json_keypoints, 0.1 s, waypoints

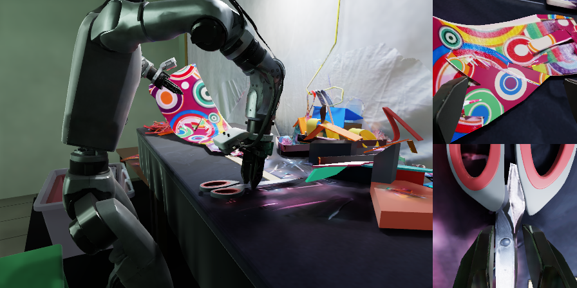R 247 -239 18, -13 2 -99, -3 100 2, 23. L 221 296 188, 78 -25 -57, -27 -96 5, 82. Camera -11 -749 220, 33 92 -21, 94 -34 0
{"right": {"points": [263.1, -240.6, 136.7, 248.1, -260.0, 17.3, 246.8, -217.5, 18.1]}, "left": {"points": [127.2, 326.5, 256.3, 207.5, 247.4, 190.8, 235.3, 345.2, 185.9]}}

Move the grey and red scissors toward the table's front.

{"right": {"points": [260.4, -247.0, 132.3, 244.0, -257.9, 13.5, 243.4, -237.9, 13.4]}, "left": {"points": [127.2, 326.5, 256.4, 207.5, 247.4, 190.9, 235.3, 345.2, 186.0]}}
